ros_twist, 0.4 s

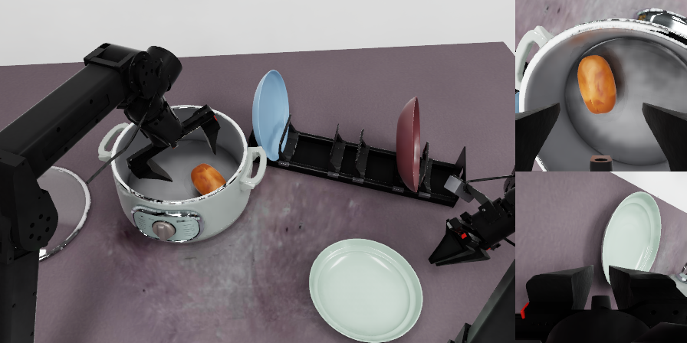R 205 -352 68, -14 65 -75, -12 74 67, 19. L 396 74 135, 5 -35 -93, -35 87 -35, 93. Camera -165 -5 753, 65 -5 -76, -7 -100 1

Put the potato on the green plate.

right_twist: {linear: {x: 0.001, y: 0.002, z: 0.000}, angular: {x: 0.00, y: 0.00, z: 0.00}}
right_gripper: {position: 0.020}
left_twist: {linear: {x: -0.001, y: 0.000, z: -0.002}, angular: {x: 0.00, y: 0.01, z: 0.00}}
left_gripper: {position: 0.093}
